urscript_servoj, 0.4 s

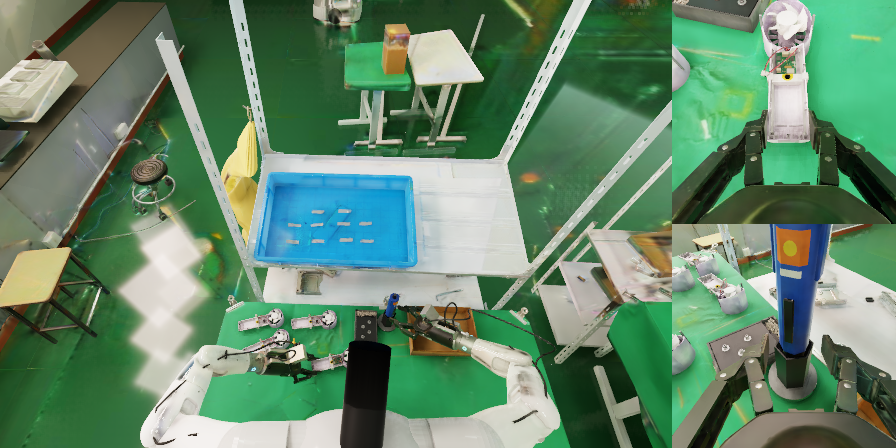R joints 58 -42 -45 36 -25 -66 -30, 484 -187 109, 56 74 -37, 80 -61 0, 55. L joints -56 38 40 -72 71 63 1, 328 104 24, 16 -73 -67, -98 -21 0, 40. Camera -78 49 1335, 63 -1 -78, -1 -100 1
servoj([1.0160, -0.7332, -0.7911, 0.6233, -0.4445, -1.1604, -0.5200]) # right
rq_move(109) # right
servoj([-0.9697, 0.6603, 0.6913, -1.2619, 1.2307, 1.0916, 0.0248]) # left
rq_move(147) # left

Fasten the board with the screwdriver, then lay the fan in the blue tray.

servoj([1.0293, -0.7473, -0.8019, 0.6631, -0.4585, -1.1099, -0.4967]) # right
rq_move(106) # right
rq_move(255) # left
